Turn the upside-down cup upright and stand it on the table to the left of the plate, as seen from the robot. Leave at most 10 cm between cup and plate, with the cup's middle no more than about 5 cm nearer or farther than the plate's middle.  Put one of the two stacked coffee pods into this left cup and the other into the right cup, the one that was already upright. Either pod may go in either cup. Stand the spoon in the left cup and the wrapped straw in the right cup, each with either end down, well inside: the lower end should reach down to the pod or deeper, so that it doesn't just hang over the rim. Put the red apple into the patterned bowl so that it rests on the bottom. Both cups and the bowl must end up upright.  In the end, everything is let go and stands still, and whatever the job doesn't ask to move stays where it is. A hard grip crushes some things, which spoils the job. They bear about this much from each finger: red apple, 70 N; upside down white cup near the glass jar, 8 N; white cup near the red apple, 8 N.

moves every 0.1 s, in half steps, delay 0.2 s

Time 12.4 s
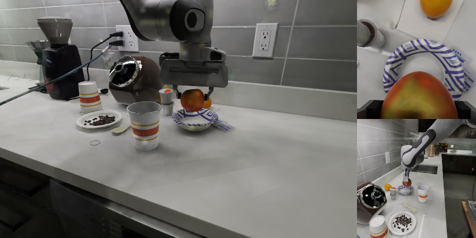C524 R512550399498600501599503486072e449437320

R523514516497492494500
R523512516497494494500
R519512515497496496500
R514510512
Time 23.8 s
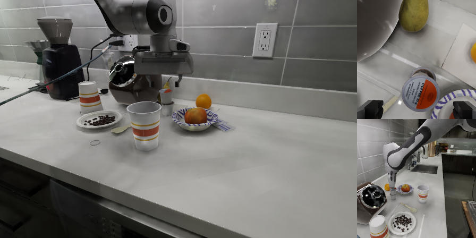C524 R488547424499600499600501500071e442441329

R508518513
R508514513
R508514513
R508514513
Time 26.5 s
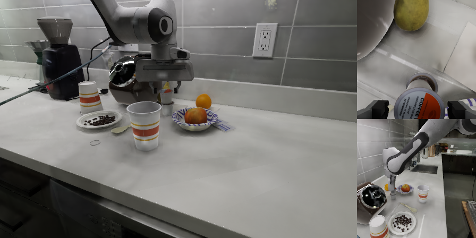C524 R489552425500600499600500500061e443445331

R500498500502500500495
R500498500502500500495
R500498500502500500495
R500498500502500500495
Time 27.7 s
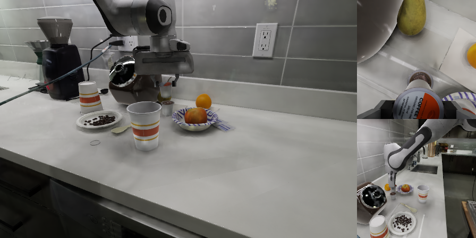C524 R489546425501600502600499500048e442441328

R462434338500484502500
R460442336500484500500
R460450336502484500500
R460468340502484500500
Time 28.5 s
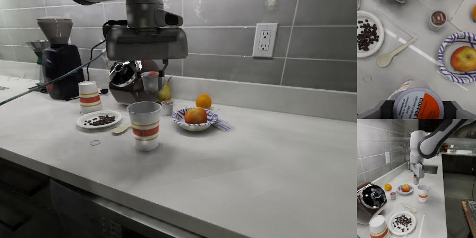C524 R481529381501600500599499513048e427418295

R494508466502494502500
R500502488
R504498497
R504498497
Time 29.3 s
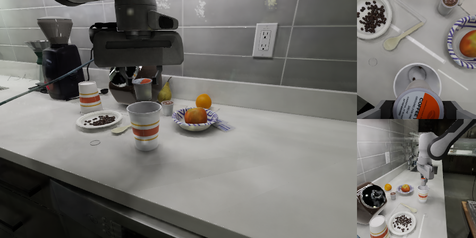C524 R478531371500600499599500517048e424416287

hold
R496498501
R496498501
hold
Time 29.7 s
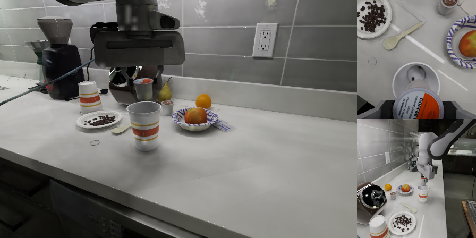C524 R479531370500600500598500517048e424416287

hold
hold
hold
hold
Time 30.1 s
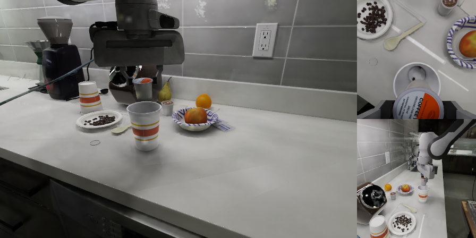C524 R479530370500600500599500517048e423416287

R496524503
R495546505
R497566507
R500582510
R500582514
R502576514
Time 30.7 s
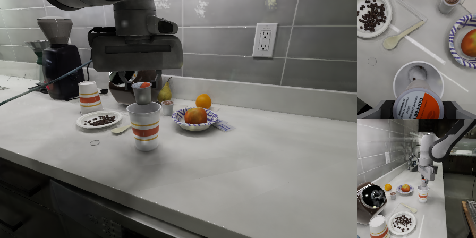C524 R478534369500600501599499517048e424416288

R503556516
R503536516
R503522516
R503516516
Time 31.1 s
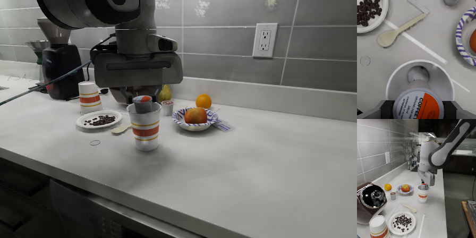C524 R478542369500600501599500517048e427417292

R503514516
R503514516
R503514516
R502514514
R504510511
R503506508
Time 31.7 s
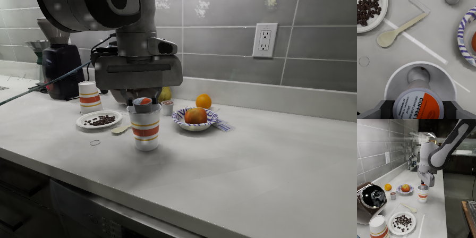C524 R478543369500600500599500517048e428418294

R501502504
hold
R498496498
R497494496
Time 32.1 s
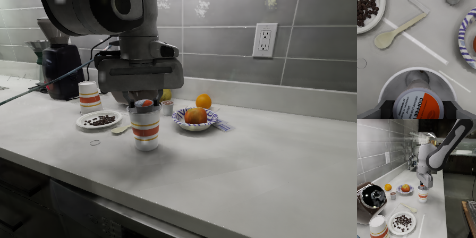C524 R478545371500600500599500517048e429419296

R499494496
R499494496
R499494496
R499496496
R499496496
R499496496
R499496496
R499496496
R499496496
R497496496
R497496496
R497498496
R497500496
R497500494500500500514
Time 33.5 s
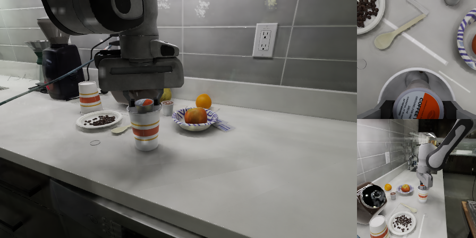C524 R479545371500600500599500517048e429419296

R497500496500500500513
R498500498500500500508
hold
hold
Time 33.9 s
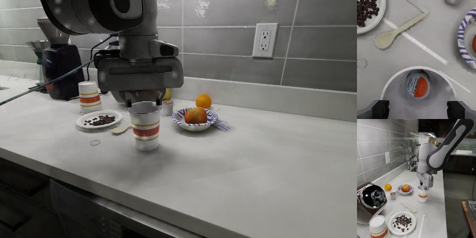C524 R478544371500600500599500517062e429418296

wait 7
R496482503494496499500
R492466503489490498500
R474456515469468487500
R462450527451444476500
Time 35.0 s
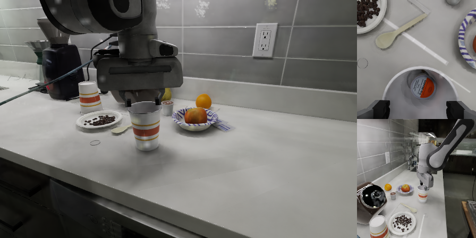C524 R478544371500600500598500517061e429418295

R442464542435426465517
R429482559427414456517
R420504568428408447509
R418526579431404441500
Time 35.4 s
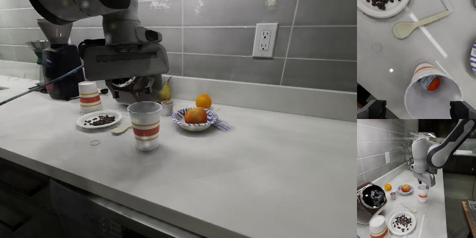C524 R470537373513597478590498544074e425418296

R420544587440402435500
R419554593448402432500
R417556597460400430500
R414554600471396428500
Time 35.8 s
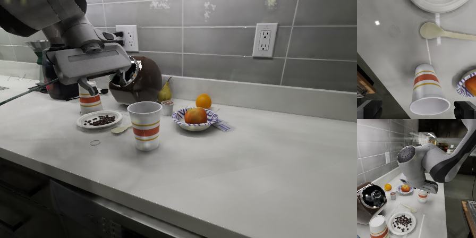C524 R454537381555577467555497583077e420421305

R410552603483394428500
R406550603494390430500
R402550604507390436500
R398552601514388441500
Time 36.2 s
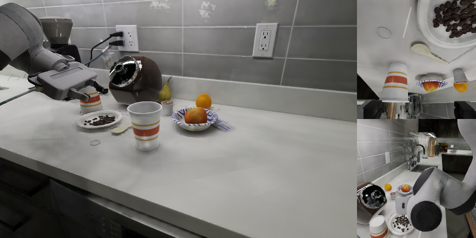C524 R439543393588547499501500600077e413427318

R406548591520396452500
R413546582522404462500
R429540571522418474500
R440534563521430480500
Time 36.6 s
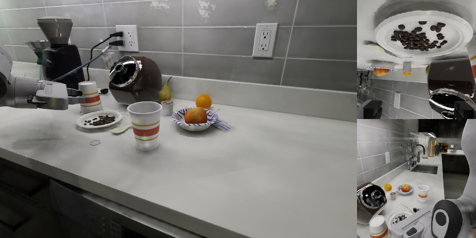C524 R423549406583520552447502585077e406434326

R450528553518442487500
R455526546517450491500
R460524537515460493500
R465522532513464496500
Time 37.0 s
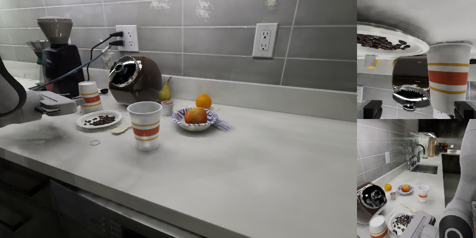C524 R414553414561508579421502561077e403438331

R468520528511470496500
R474520525510474498500
R481518520508482499500
R486516515508486499500
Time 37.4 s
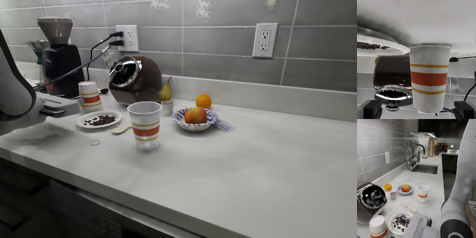C524 R410554417549504587413501549077e402440332

R488514514508490499500
R490514512506490499500
R490516512506490499500
R492516512506490499500
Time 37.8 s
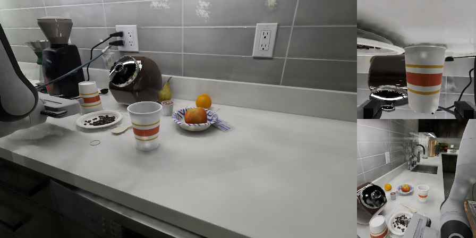C524 R409554418546503589411501546077e402441333

R496516511504494499500
R497512509
R498506511
R498500511
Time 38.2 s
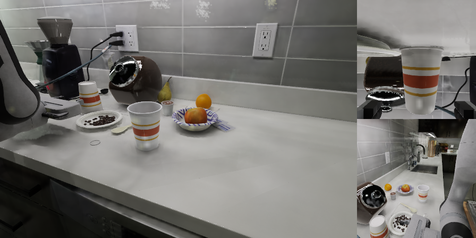C524 R408556418543501590410500543077e402442334

R499496508
R501496504
hold
hold
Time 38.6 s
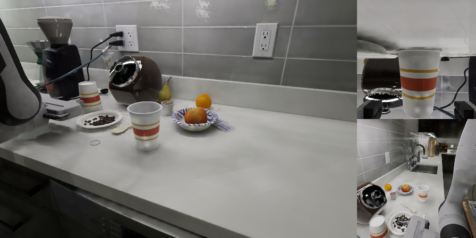C524 R408556419542500591409500542077e402443335

hold
R509504517500500500500
R514510536502500498500
R525512561
R533514575
R536514577
R533512573
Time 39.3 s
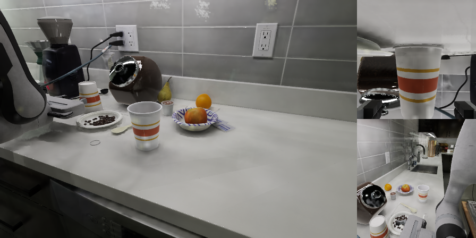C524 R409556423542498591409500542077e402444336

R527510564
R520508557
R511506539
R504506524
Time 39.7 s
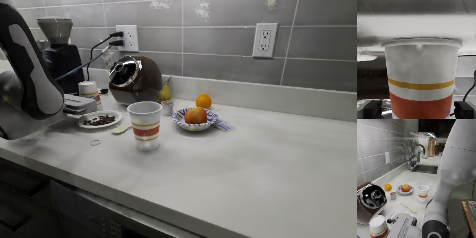C524 R415557434542498591409499542077e404448340

R500504512
R497504507
R497502505
R497502505
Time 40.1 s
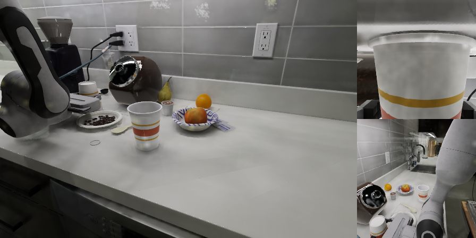C524 R416557437543498590410499543077e405450341

R499500504
hold
hold
hold
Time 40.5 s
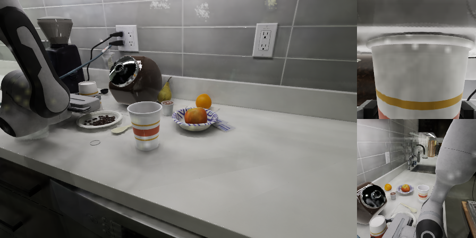C524 R416557438542499591409500542077e405450341

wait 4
R498500500500500500495
R498500500500500500495
hold
hold
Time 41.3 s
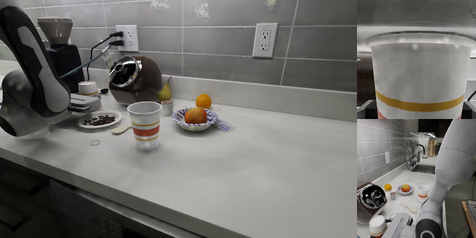C524 R416557438542499591409500542073e405450341

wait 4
R500484500
R500470500
R500470500
R500472498
R501478494
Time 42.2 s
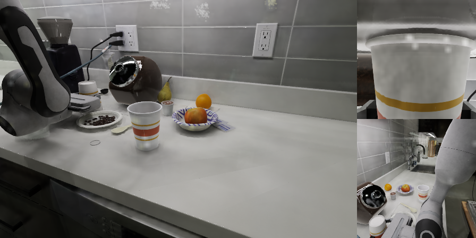C524 R416557438542498591409501542072e405450341

R501482492
R503484491
R502490489
R502494489
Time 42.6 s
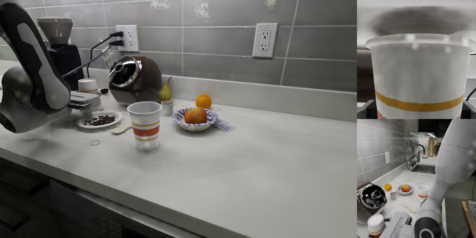C524 R416555439542498591409500542072e406449340

R500498490
R501500494
hold
hold
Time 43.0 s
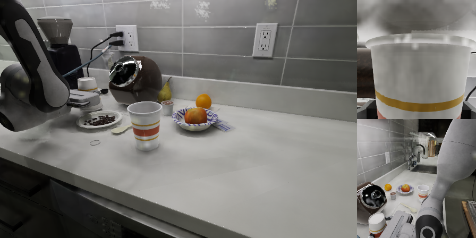C524 R416554438542499591409501542072e406447339

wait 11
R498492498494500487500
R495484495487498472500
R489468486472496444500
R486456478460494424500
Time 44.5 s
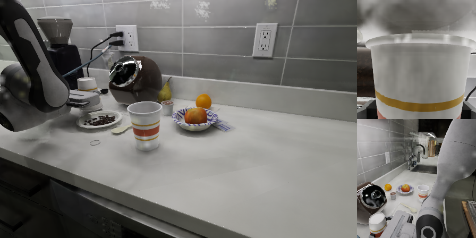C524 R416553438542499591409504542072e406446338

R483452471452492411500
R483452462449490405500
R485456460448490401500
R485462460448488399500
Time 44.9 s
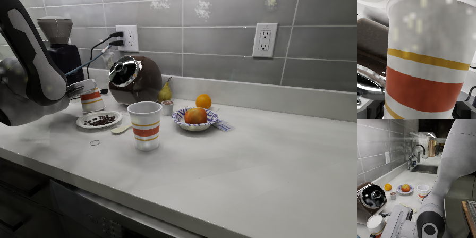C524 R414548437540500592418544536072e404443335

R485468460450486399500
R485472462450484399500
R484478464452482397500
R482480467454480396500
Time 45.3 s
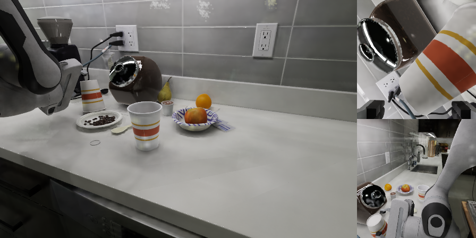C524 R412543433537504593451586516072e401437329

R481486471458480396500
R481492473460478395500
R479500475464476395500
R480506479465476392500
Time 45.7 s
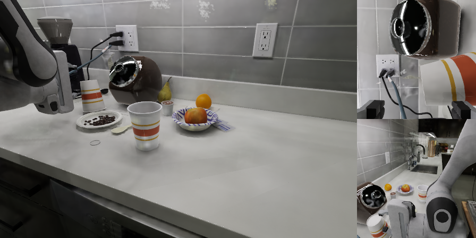C524 R409540430533507594502600492072e400433324

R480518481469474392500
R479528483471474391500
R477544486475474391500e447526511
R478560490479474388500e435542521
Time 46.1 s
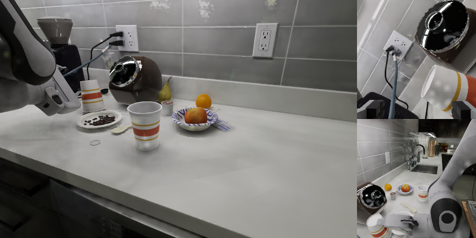C524 R406541428526507596555581479072e397433323

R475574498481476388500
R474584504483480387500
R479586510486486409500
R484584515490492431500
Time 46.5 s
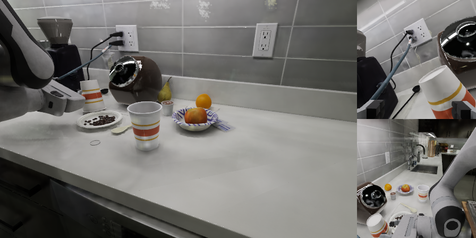C524 R404546426520507598590537479072e391436324

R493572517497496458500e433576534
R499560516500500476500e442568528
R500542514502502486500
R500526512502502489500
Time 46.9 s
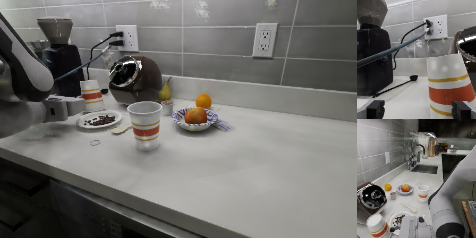C524 R401556426517508598598505483072e384443328

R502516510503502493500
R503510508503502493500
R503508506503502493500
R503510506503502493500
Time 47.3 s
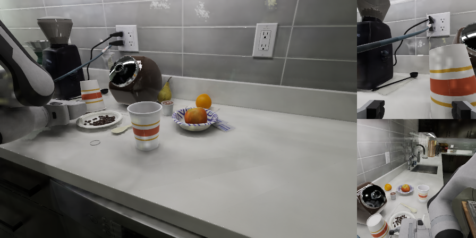C524 R401560427516508598599502483072e381447330

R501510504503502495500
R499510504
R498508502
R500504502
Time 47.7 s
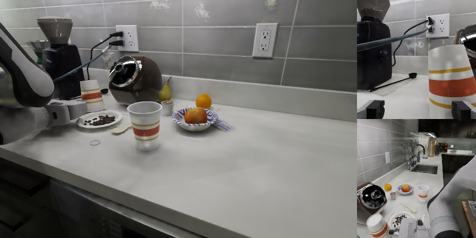C524 R401560427518506598598501482072e379448330

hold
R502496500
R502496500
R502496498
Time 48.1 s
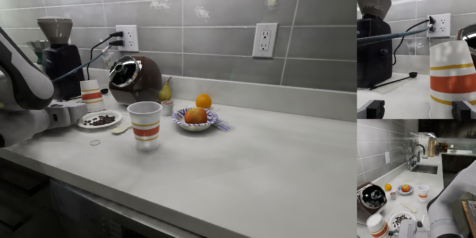C524 R401561427518505598598500482072e378450330

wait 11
R503490483498500500506
R509484468498502498506
R522478466493508493500
R533472468490516488500
R537472477487520484500
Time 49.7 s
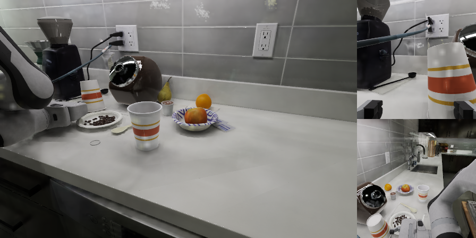C524 R402560426518506598598500481076e379448330

R534474486485520482500
R527480491485516484500
R521484494487514484500
R517488495487512486500
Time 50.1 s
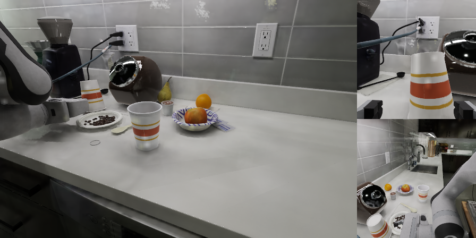C524 R408557423528509595596494472076e381444327

R513492496490510488500
R508494497492506489495
R502496498495502493495
R498498498495500493500
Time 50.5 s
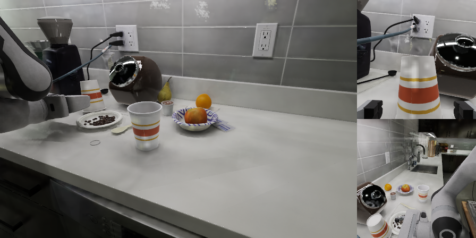C524 R412555423535512593593489466076e383442326

R496498499495500495500
R496498499495500495500
R496498499495500495500
R496496501
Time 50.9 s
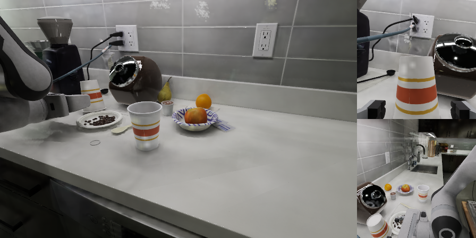C524 R412555422536512593593487466070e383442326

R496498501
hold
hold
hold
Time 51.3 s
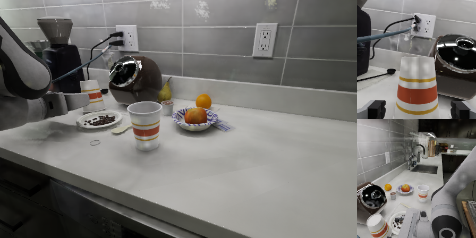C524 R412555422536513592593485466070e383441325

hold
R507496517500500500508
R512492534502500500508
R518494556502500500505
R523498573
